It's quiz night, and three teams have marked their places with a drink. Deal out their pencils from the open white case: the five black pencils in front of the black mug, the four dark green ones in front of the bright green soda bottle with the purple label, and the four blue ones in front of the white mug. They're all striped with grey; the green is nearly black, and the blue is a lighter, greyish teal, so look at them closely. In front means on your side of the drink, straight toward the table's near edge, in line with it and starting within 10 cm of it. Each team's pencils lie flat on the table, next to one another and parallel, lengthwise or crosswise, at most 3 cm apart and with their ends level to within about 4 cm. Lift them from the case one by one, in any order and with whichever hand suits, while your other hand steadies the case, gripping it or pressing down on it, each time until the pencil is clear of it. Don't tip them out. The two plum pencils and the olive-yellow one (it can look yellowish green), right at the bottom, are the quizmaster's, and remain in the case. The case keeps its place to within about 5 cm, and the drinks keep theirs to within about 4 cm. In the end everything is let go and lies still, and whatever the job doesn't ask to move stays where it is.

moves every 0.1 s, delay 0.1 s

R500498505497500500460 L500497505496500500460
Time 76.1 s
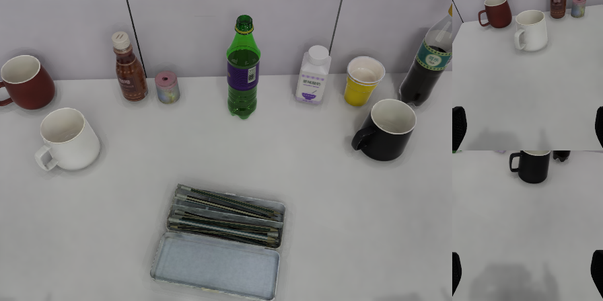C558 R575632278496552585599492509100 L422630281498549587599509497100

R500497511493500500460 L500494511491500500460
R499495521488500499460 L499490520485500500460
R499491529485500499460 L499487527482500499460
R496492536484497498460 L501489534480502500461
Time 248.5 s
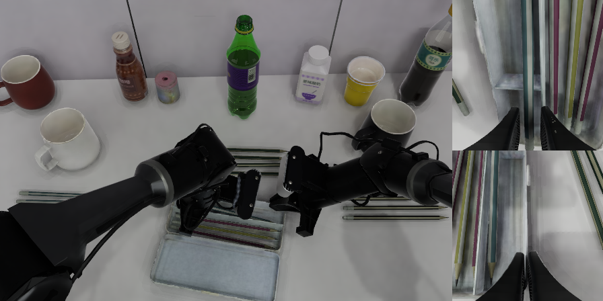C558 R519674336435575512520501598002 L483672335485597520476516404015

L500500500500500500495
L500500500500500500495
L500500500500500500495
L500500500500500500495
L500500500500500500495
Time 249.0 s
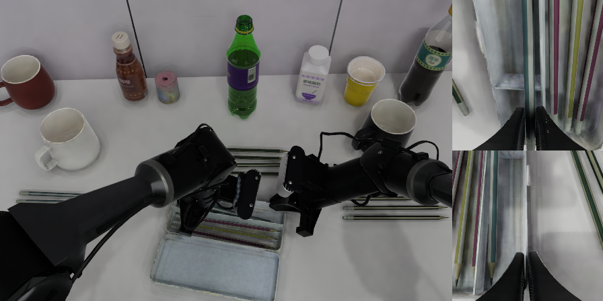C558 R519674336435575512520501598002 L483672335485597520476516404007

L500500500500500501495
L500500500500500500495
L500500500500500500495
L500500500500500500506
L500499499
L499498498
L497495496
L496492495499500499500
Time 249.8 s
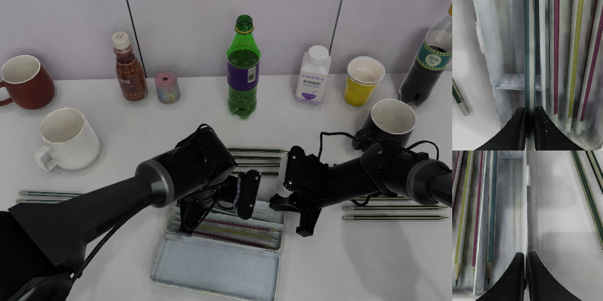C558 R519674336435575512520501598002 L483672335485597520476516404006

L491491496498500497500
L487490498497500496500
L485490499496501494500
L487491498496501494500
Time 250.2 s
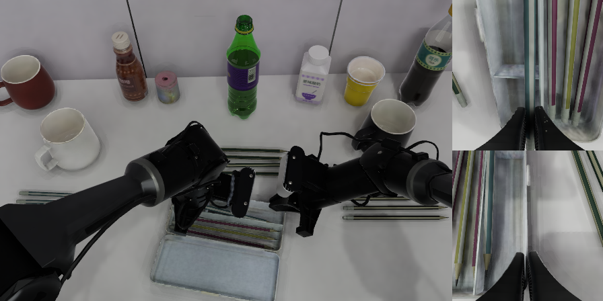C558 R519674336435575512520501598002 L480670335487597519478515404006

L489492498497501495500
L493493498497502496500
L494492498496502495500
L494491498495501493500
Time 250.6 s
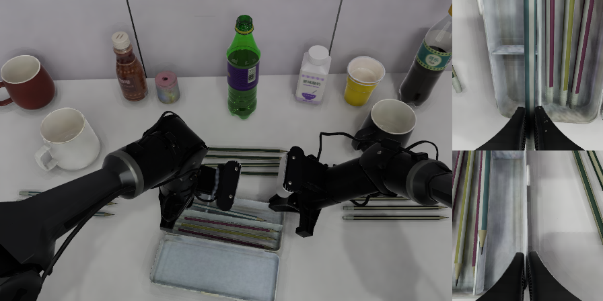C558 R519674336435575512519501598002 L476669335491598515479513403006

L495490498496500492500
L496490499496500492500
L497492499497500494500
L499494499498500496500
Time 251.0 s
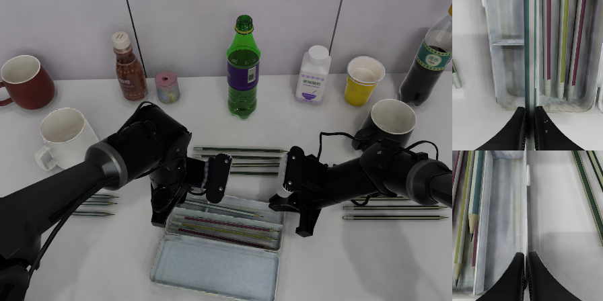C558 R519674336435575512519501598002 L475667335497599511480510403006

L500494499
L500494499
L500494499
L500494499
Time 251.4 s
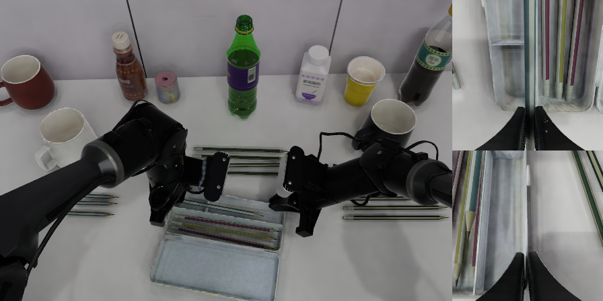C558 R519674336435575512519501598002 L475667335499600509480509402006

L500495499
L500497500
L500498500
hold
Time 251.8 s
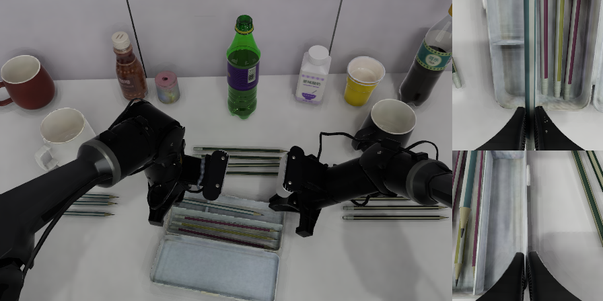C558 R519674336435575512519501598002 L475666335500600509480509402006

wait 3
L490500500
L480501500500499500500
L469503498500498500500
L462505497500497501500
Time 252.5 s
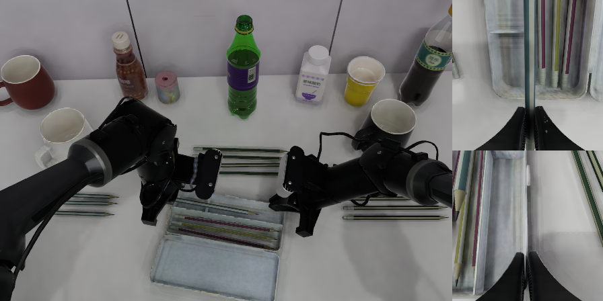C558 R519674336435575512519501598002 L472665334501600509480509402006

L460506497500497500500
L460506498
L460506498500498500500
L461506498500498500500
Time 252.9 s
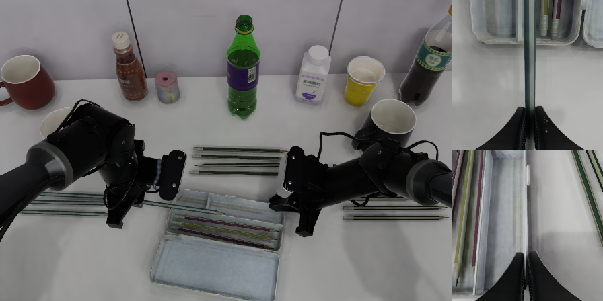C558 R519674336435575512519501598002 L459665334500600508484508402006

L461506497500497500500
L460506497499497500500
L460506497
L460506497500498500500
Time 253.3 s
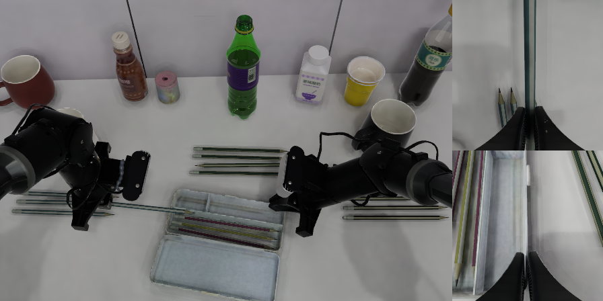C558 R519674336435575512519501598002 L445666333500600508488508401006

L460506497500498500500
L460506497500497500500
L460506497
L461506496499498500500
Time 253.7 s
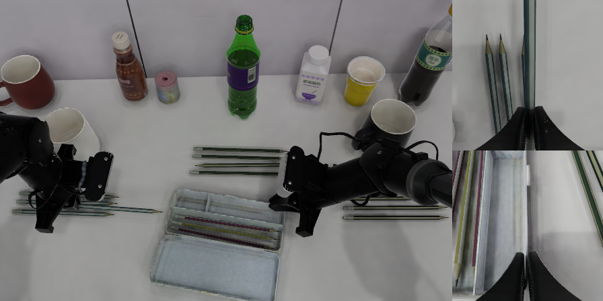C558 R519674336435575512519501598002 L429667332500600507492507401006

L461506496499498500500
L460506496499497500500
L463510496
L469512497499498500500
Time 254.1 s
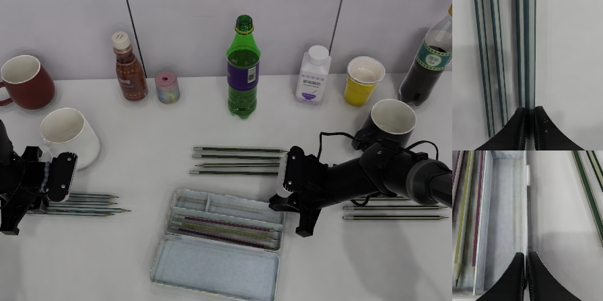C558 R519674336435575512519501598002 L416667332499600507496507400006

L476514497
L485518497
L493521497
L497521498
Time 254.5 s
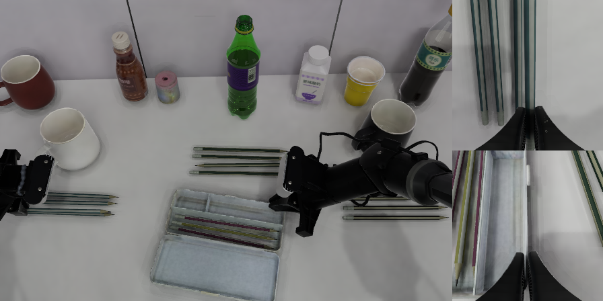C558 R519674336435575512519501598002 L408670332499600508497508400006

L498519498
L498518498
L499515497
L500515497
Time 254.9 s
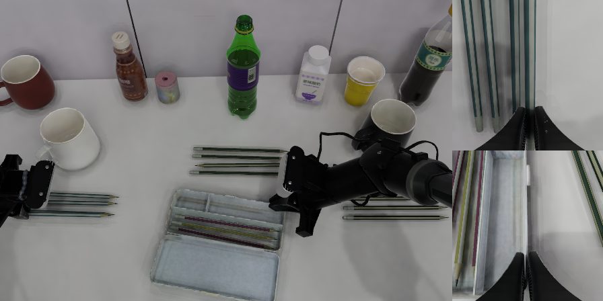C558 R519674336435575512519501598002 L407673332499600508497508400006

L501515497
L501516497
L501514497
L501511497
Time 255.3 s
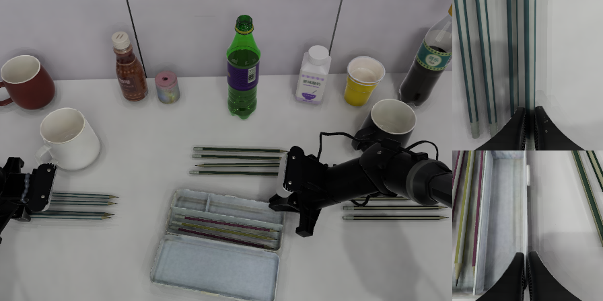C558 R519674336435575512519501598002 L407676332499600508497508400006

L501509497498499500514
L501508496498499500507
L501508496
L500507497
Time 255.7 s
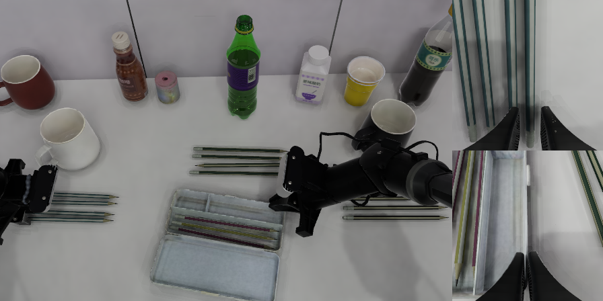C558 R519674336435575512519501598002 L407677331499600507497507400014

L500504498
L500502499
hold
hold
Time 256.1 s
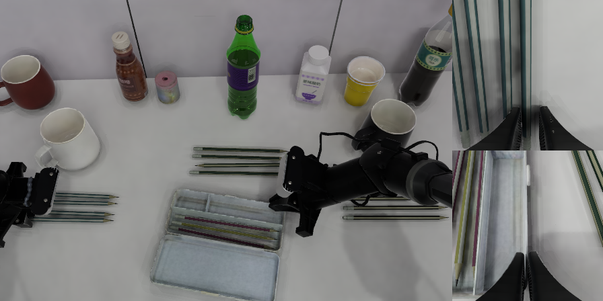C558 R519674336435575512519501598002 L407678331500600506498506400013

hold
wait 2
R500500500500500500514 L500492499
R500500500500500500511 L500485499
L501475496
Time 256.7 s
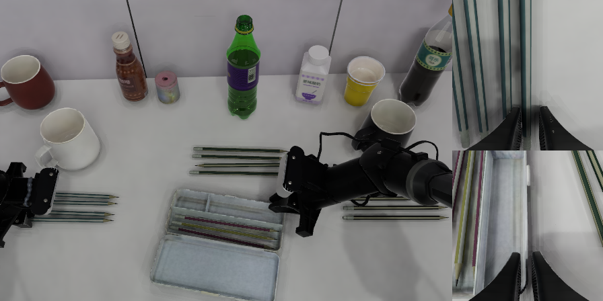C558 R519674336435575512519501598008 L407678331499600506498506400013

L501465494
R505492499 L501460492
R511483498 L501460490
R518472496 L502464490
